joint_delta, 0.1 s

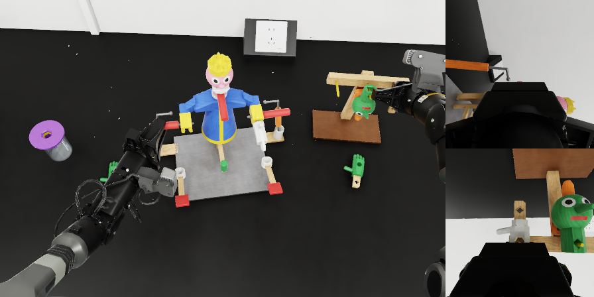R joints -9 132 -125 3 37 -5, 629 -407 185, 77 -15 -62, 17 99 -3, 25. L joints -16 121 -68 14 -47 80, 545 104 179, 90 -44 1, -1 0 100, 13. Camera 135 -4 824, 49 -2 -87, -3 -100 1

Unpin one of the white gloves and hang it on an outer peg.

R500505477499524501475 L500500500500500500487
